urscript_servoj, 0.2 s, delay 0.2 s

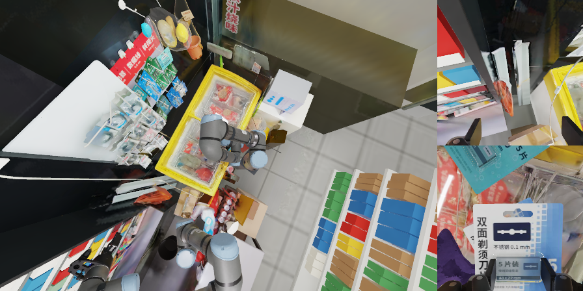R joints -55 -140 -157 42 85 186, 344 -334 42, 25 7 -96, -46 89 -5, 52. L joints -44 -54 -111 -87 69 42, 375 442 594, 46 -3 -89, -1 -100 3, 87. Camera 172 -158 1378, 11 -13 -99, -79 -62 0
servoj([-0.9553, -2.4419, -2.7406, 0.7265, 1.4849, 3.2511]) # right
rq_move(103) # right
servoj([-0.7699, -0.9401, -1.9344, -1.5131, 1.2114, 0.7368]) # left
rq_move(1) # left

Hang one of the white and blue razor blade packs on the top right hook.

servoj([-0.9485, -2.2259, -2.7625, 0.5304, 1.4818, 3.2577]) # right
rq_move(220) # right
